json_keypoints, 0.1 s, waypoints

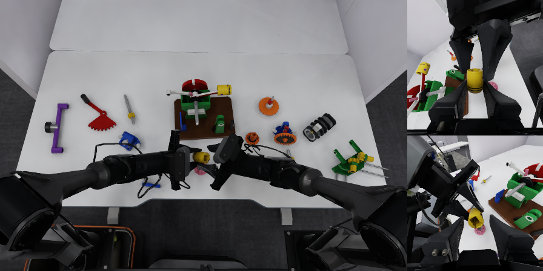R 233 -15 130, 32 77 -55, 89 -45 -12, 55. L 240 14 117, 33 -76 -56, -86 0 -51, 32. Camera -1 3 849, 39 -1 -92, 1 -100 2
{"right": {"points": [194.4, -107.6, 196.3, 199.3, 2.1, 134.8, 265.9, -31.6, 126.1]}, "left": {"points": [200.0, 105.6, 184.2, 217.4, 14.3, 103.9, 261.9, 14.5, 130.0]}}

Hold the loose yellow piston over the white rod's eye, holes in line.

{"right": {"points": [195.1, -105.9, 194.0, 198.8, 4.8, 134.0, 266.6, -29.1, 124.4]}, "left": {"points": [200.6, 106.0, 184.5, 231.4, 14.5, 112.5, 248.7, 14.6, 122.6]}}
